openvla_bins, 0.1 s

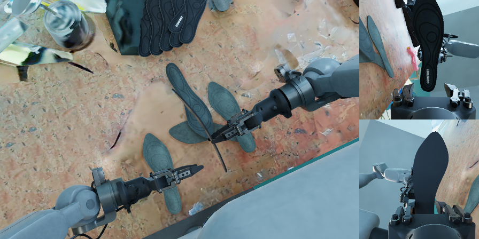R 83 47 959, -87 49 -4, -11 -11 99, 43. L 39 114 950, 93 -32 19, 18 -7 -98, 66. Camera 1130, 0 -23 -97

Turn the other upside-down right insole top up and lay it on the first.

127 129 127 125 128 132 58 129 127 127 129 131 127 192
